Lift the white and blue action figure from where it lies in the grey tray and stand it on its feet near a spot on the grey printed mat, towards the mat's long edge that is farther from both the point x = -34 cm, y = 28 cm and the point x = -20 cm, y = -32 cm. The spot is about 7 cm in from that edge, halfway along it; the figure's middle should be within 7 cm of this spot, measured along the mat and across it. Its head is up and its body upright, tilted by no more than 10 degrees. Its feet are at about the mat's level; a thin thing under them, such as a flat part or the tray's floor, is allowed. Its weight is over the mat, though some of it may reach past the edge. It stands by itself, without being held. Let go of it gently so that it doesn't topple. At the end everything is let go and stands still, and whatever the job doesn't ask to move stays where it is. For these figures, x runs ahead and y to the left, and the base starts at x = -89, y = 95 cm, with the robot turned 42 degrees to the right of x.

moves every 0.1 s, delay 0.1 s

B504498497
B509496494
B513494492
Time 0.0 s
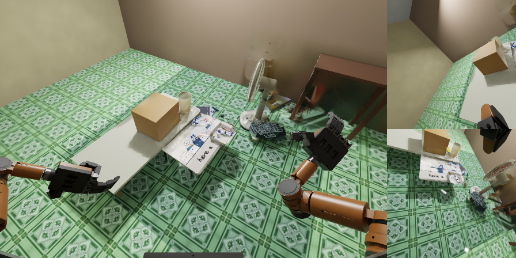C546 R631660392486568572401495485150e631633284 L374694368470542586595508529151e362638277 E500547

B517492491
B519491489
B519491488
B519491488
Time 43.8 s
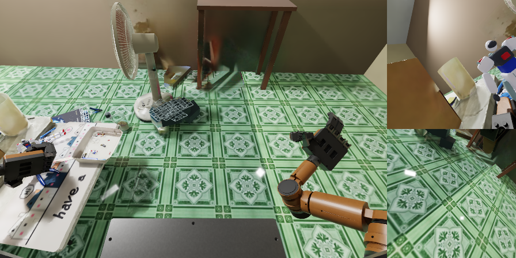C546 R631661392485568572401495485150e630633284 L316675382437507578577493563035e339585333 E500547

L500503500501499500500
hold
L500502500
hold
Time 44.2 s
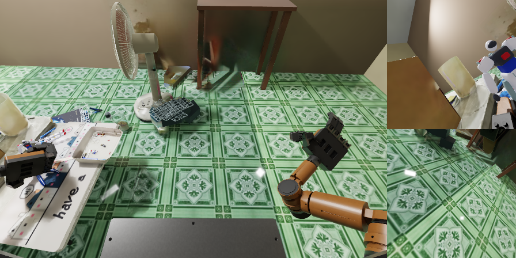C546 R631661392485568572401495485150e630633284 L316676383437506577577492564035e339586333 E500547

L500502500
L500503500
L500503500
L500502500
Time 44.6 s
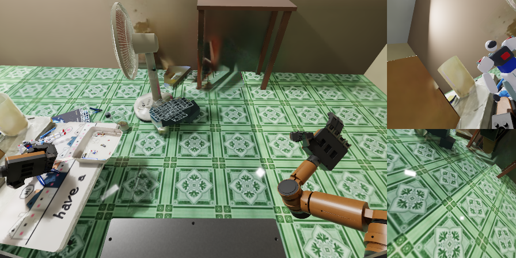C546 R631661392485568572401495485150e630633284 L316677383437506577577492564035e339587332 E500547

L500502500
L500503500
L500503500
L500503500
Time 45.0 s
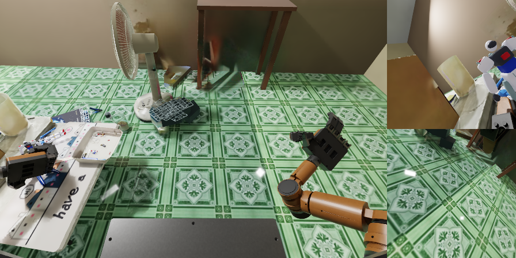C546 R631661392485568572401495485150e630633284 L316678383437506577577492564035e340588332 E500547

L500503500
L500500500
L500500500
L500500500
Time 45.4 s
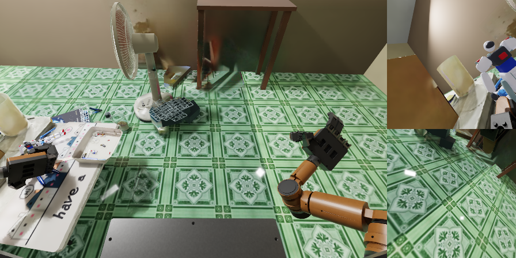C546 R631661392485568572401495485150e630633284 L316678383437506577577492564035e340588332 E500547

L500499500
hold
hold
hold
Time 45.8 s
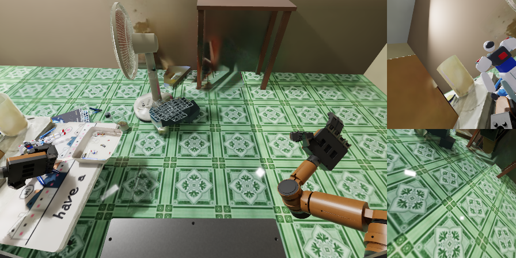C546 R631661392485568572401495485150e630633284 L316678383437506577577492564035e340588332 E500547

L500500499500500500507
L501500498500500500507
L502501497500500500509
L502501497500500500507
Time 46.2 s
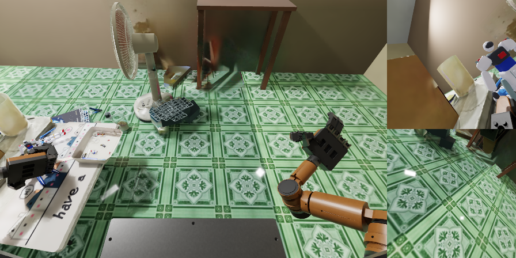C546 R631661392485568572401495485150e630633284 L316678382437506577577492564045e340588332 E500547

L501501497500500500509
L501501497500500500507
L500501497500500500513
L499500497500500500511
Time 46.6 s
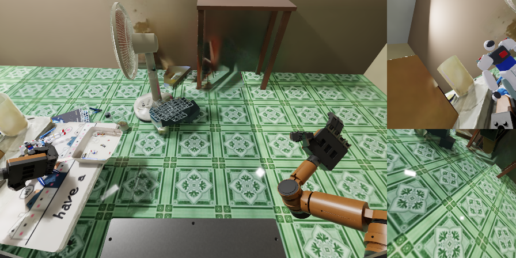C546 R631661392485568572401495485150e630633284 L317678381437506577577492564062e340588332 E500547

L499500497500500500514
L499500498500500500511
L502500494497500497500
L506499490494500495500
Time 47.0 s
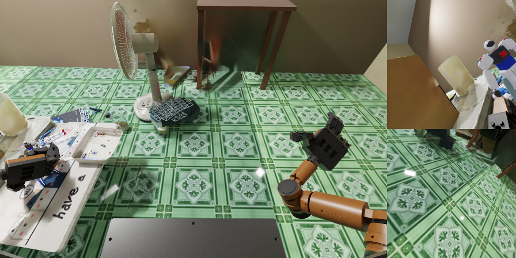C546 R631661392485568572401495485150e630633284 L317678379437509577577492564076e339587332 E500547

L506497489493500495500
L505496489493500494500
L503496492495500495500
L503487491497500497500
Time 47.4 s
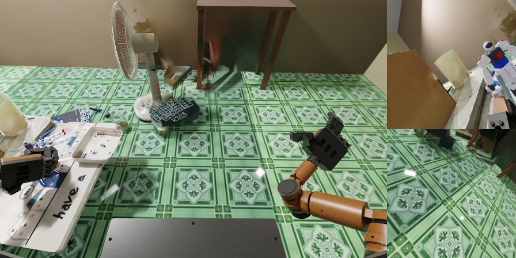C546 R631661392485568572401495485150e630633284 L319677374438522575576492565076e338581333 E500547

L505477488497500498500
L506466489
L507459489
L507463491
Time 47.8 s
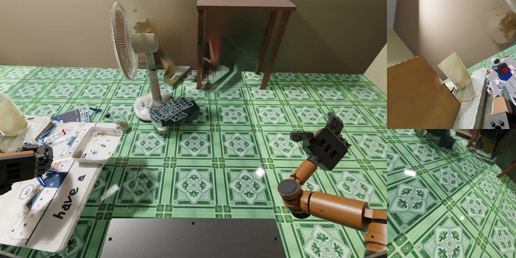C546 R631661392485568572401495485150e630633284 L322664369439525575576493565076e336568335 E500547

L507469493
L504483496
L501495500
hold
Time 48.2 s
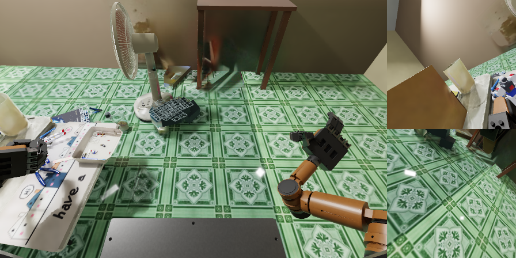C546 R631661392485568572401495485150e630633284 L324656367438525575576492565076e335558334 E500547

hold
hold
hold
hold
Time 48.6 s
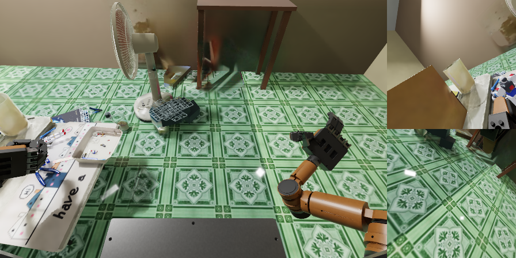C546 R631661392485568572401495485150e630633284 L324656367438525575576492565076e335557334 E500547

hold
hold
hold
hold
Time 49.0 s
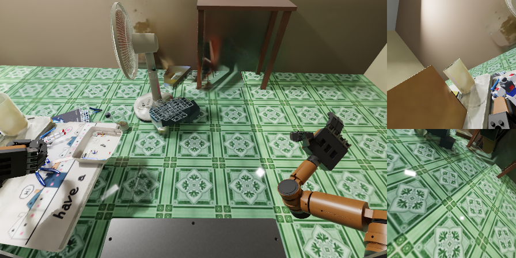C546 R631661392485568572401495485150e630633284 L324656367438525575576492565076e334557334 E500547

hold
hold
hold
hold
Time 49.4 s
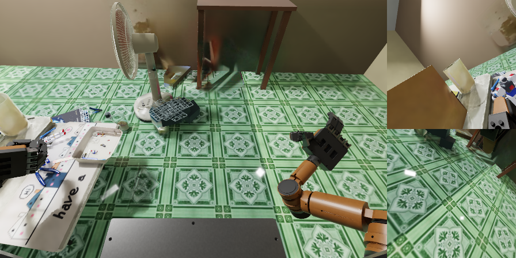C546 R631661392485568572401495485150e630633284 L324656367438525575576492565076e334557334 E500547

done
